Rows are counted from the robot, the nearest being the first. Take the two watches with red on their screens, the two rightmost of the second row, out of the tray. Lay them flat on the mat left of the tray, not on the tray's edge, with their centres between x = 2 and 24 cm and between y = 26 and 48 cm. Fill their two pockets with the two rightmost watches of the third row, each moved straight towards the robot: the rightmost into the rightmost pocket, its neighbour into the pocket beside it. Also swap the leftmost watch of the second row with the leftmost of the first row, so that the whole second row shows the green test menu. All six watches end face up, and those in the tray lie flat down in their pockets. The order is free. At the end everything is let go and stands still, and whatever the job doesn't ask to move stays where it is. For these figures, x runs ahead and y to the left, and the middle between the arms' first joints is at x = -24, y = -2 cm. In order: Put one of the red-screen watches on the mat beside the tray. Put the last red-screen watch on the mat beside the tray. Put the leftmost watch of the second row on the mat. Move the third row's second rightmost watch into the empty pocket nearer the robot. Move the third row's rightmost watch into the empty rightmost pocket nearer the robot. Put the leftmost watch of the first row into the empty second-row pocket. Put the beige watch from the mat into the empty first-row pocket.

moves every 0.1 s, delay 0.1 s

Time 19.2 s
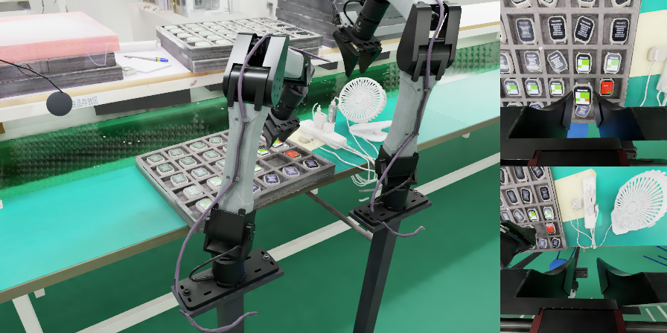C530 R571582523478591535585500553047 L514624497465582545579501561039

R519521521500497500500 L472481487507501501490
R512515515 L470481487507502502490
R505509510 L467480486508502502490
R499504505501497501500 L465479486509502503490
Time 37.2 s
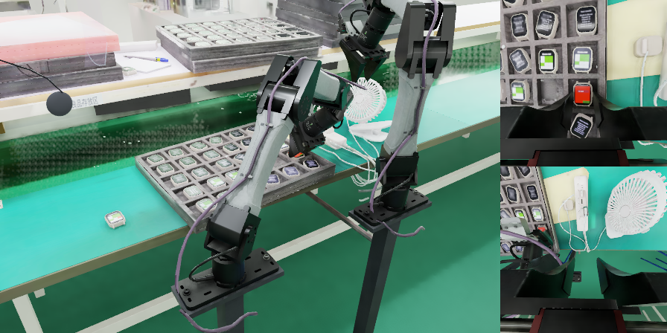C530 R577588529477591535583500555047 L532637507450570552580513559039

L499503501
L499503501
L499503501
L499503501
L500488503502500496490
L501473505505500494490
L502462505507500492490
L503451505510500492490
L499442504513500493490
L494438501514500494490
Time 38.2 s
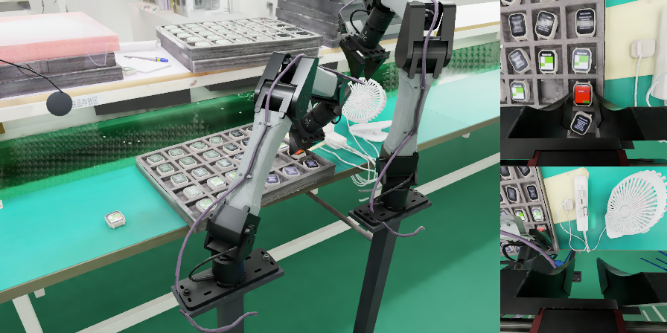C530 R577588529477591535583500555047 L532634508454572552580508559039

L483449496512499497490
L475460494511499498490
L466472491509499501490
L461477489508500502490
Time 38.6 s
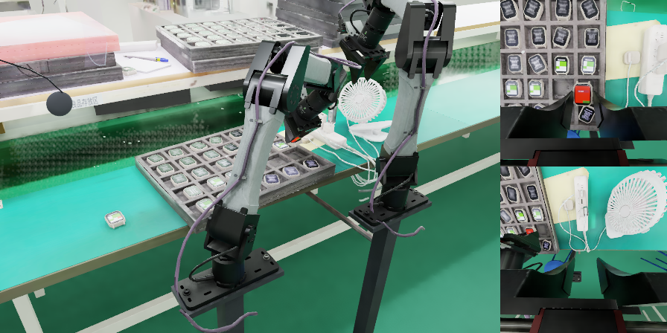C530 R577588529477591535583500555047 L527624504456570556579502561039

L461477490509500503490
L474475497510501501490
L475475498511501502490
L472476497511502502490
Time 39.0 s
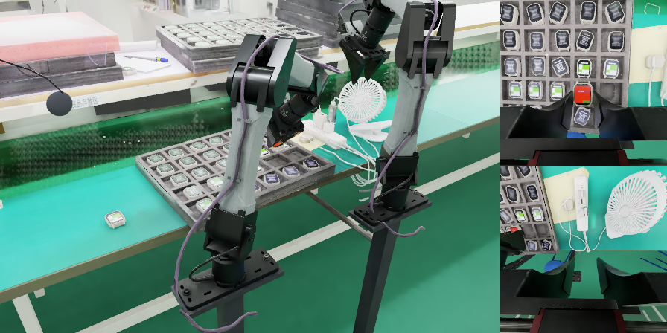C530 R577588529477591535583500555047 L515624498453569555578505562039

L463478491509501503490
L471476496509501503490
L472475498510501502490
L471478496510502503490
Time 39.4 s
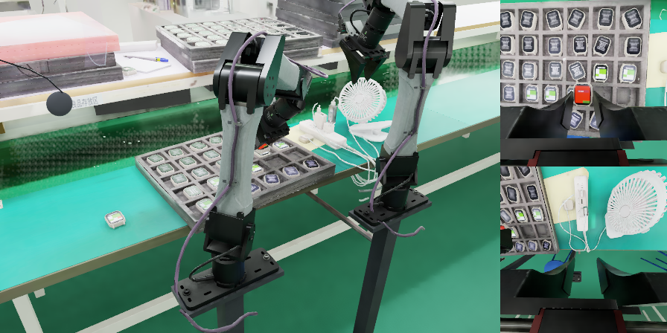C530 R577588529477591535583500555047 L505623493451568555578506563039

L463481489509502504490
L471479495509501503490
L473478497510502503490
L472479497510502503490
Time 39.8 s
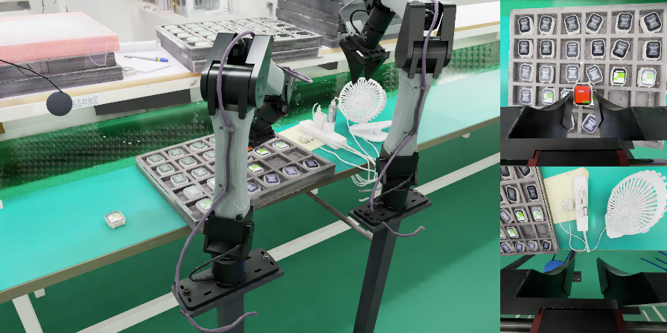C530 R577588529477591535583500555047 L494623488449566555577508563039

L464482491509502504490
L471480496509501504490
L473479497510502504490
L471480497510503504490
